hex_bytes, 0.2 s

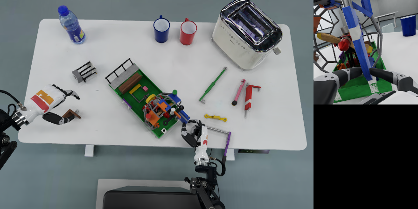R 112 942 214, -68 1 74, 71 26 65, 9, tips -8 116 202, -9 150 204, -16 119 145, -37 123 145, -55 128 144. L -289 799 233, 55 83 -4, 39 -22 89, 62, tips -16 104 186, -13 192 188, 1 134 131, 21 141 129, 39 150 128. Camera 1023, 0 96 29, 100 0 0

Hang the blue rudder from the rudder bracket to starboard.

7F57FD7FA800800800FFF800800800800800800800800800800800800800800800800800800800800800494800800800800800800800800800800800800800800800
